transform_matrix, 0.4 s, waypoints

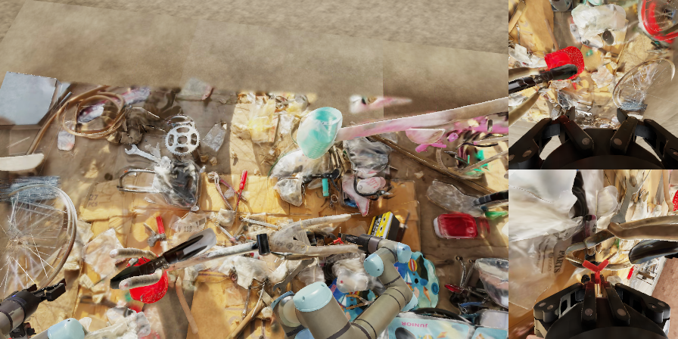R 399 -584 144, 45 48 -75, 22 76 62, 12. L 381 513 568, 45 -3 -89, 3 100 -2, 87. Camera 235 -127 1615, 37 -7 -93, -19 -98 0
right matrix: -0.865 0.221 0.451 0.399 0.444 0.756 0.481 -0.584 -0.234 0.616 -0.752 0.144; gripper: 0.012
left matrix: -0.891 0.035 0.452 0.381 0.021 0.999 -0.035 0.513 -0.453 -0.021 -0.891 0.568; gripper: 0.087

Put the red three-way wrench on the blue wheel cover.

right matrix: -0.973 0.150 0.175 0.248 0.216 0.856 0.469 -0.544 -0.080 0.495 -0.866 0.140; gripper: 0.000
